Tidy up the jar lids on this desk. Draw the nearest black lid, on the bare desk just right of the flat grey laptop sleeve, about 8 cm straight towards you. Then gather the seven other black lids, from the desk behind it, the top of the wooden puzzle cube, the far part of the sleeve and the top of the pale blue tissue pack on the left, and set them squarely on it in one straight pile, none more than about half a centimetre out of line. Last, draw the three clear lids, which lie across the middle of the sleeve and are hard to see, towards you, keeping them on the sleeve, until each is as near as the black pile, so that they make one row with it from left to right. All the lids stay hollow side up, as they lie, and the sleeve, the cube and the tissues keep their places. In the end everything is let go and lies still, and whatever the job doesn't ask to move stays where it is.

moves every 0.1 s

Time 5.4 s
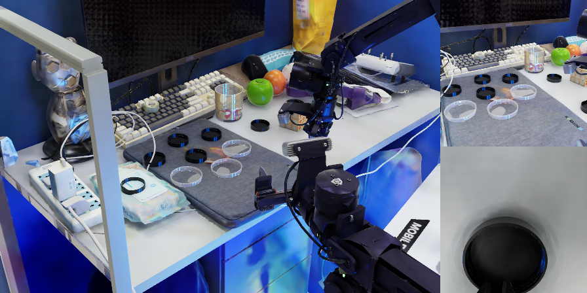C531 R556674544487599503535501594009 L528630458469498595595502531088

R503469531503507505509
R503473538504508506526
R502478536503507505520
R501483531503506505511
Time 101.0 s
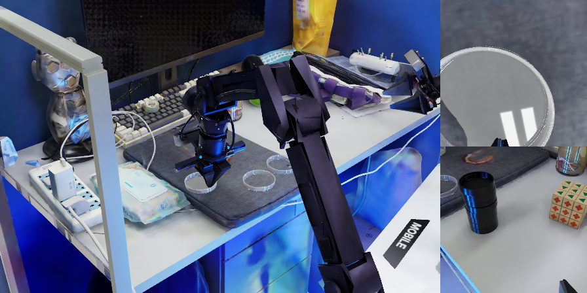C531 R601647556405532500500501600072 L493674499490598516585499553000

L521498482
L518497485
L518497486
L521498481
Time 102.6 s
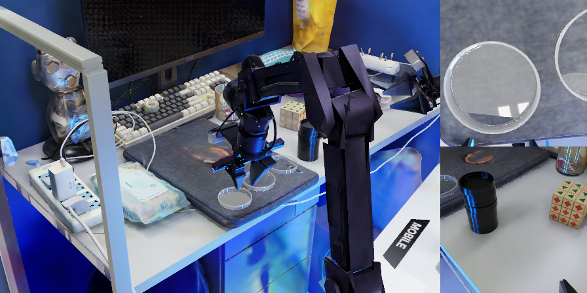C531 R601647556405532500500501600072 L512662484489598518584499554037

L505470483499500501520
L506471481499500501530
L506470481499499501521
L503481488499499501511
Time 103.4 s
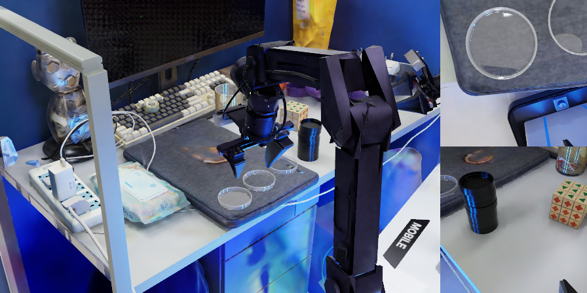C531 R601647556405532500500501600072 L515650478489598518584500554071

L498500499
hold
hold
hold
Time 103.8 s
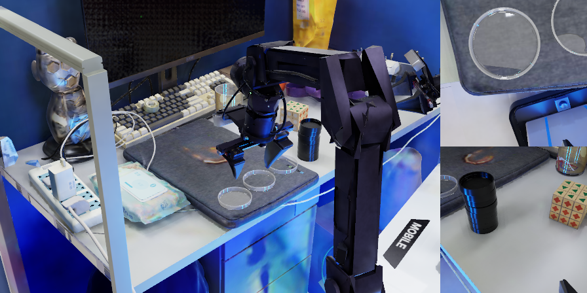C531 R601647556405532500500501600072 L514650477488598517584500554071

hold
hold
hold
hold
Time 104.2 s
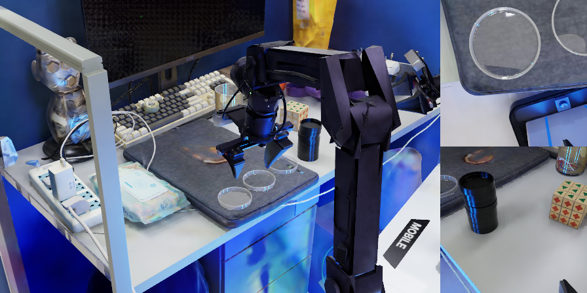C531 R601647556405532500500501600072 L514650477488598517584501554071

hold
hold
hold
hold
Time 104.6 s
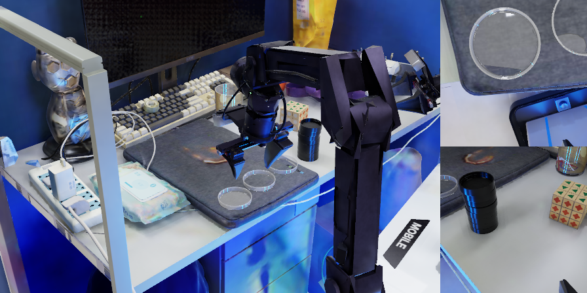C531 R601647556405532500500501600072 L514650477488598517584501554071

hold
hold
hold
hold
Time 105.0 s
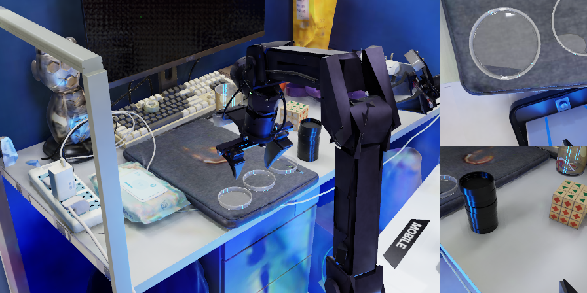C531 R601647556405532500500501600072 L514650477488598517584501554071

done
